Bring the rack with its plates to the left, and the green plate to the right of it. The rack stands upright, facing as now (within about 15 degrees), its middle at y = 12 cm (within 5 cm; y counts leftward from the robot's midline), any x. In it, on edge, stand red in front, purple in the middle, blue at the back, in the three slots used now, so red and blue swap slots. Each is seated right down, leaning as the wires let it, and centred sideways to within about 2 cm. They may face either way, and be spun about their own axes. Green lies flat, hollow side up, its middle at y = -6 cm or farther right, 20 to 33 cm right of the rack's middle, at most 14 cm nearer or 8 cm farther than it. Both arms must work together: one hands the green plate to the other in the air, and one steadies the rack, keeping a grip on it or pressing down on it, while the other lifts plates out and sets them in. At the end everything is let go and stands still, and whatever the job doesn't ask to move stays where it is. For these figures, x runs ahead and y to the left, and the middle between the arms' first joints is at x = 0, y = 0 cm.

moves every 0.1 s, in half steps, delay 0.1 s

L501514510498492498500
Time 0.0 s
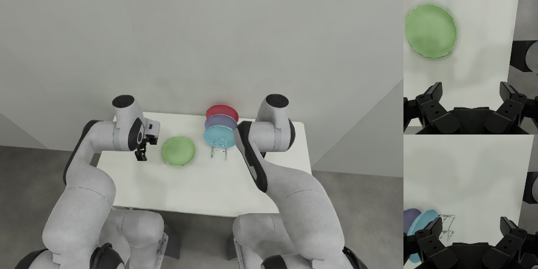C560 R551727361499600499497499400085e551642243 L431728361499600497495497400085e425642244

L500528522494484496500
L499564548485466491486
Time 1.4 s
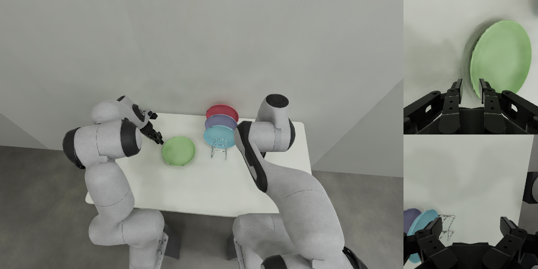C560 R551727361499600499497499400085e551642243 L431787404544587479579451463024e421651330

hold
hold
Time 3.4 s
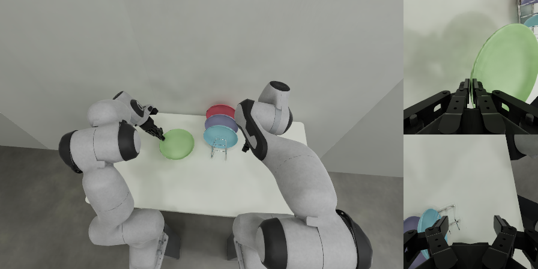C560 R540729368478596485454476414067e550636262 L436772403549585479578447466005e422646323

R454500535475552520484 L517366489
R456500533477552520490 L531370482
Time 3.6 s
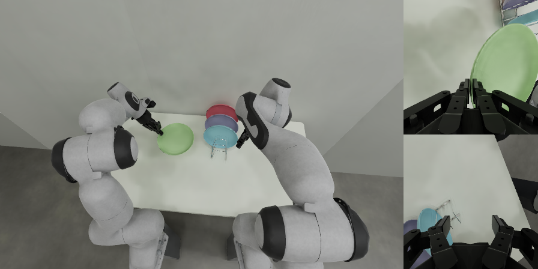C560 R535729371468593482440465428060e550635268 L436757403549584479577446466005e422642314

R454500533477552520485 L575406460
R452500534477552520491 L606442444498500500495
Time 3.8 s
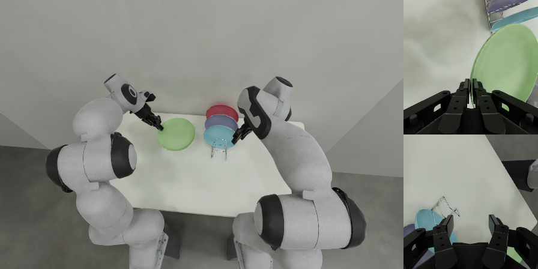C560 R530729375458589482430455444052e551634273 L441744400550584479577446466005e424639307

R456502533477550520485 L626482435
R460502533479548518493 L618492441
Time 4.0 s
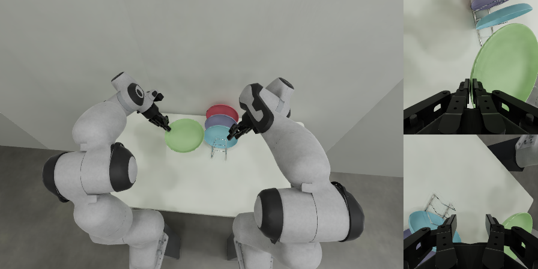C560 R525729378448584483425446463043e551634276 L453739394549584477577446466005e426636299

R472502522487534513492 L581494458
R481502513492520507500 L552496474
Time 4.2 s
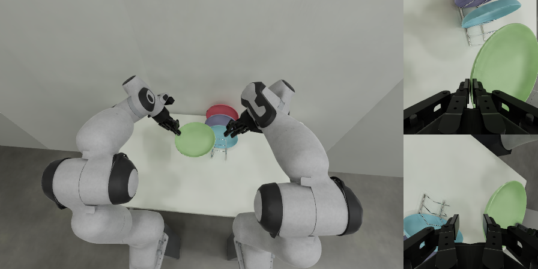C560 R522729381441579487423439480036e551634278 L465739388549584477577446466005e428635294

R490502507496510502500 L518498493
R496500504 L504500498
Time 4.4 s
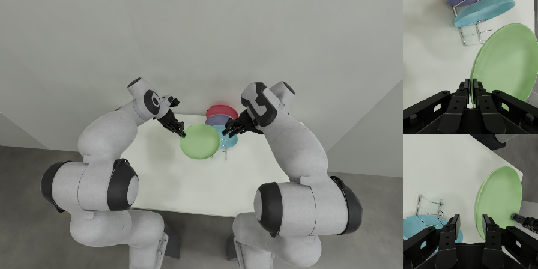C560 R520729382438578488423437486034e551634279 L469738386549584478577446466005e428635291

hold
hold
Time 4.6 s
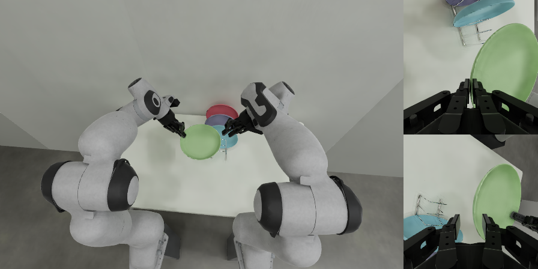C560 R520729382438578489423437486034e551634279 L469738386549584478577446466005e428635291

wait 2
R482514499500500498500
R464528501500500494500
R458538497
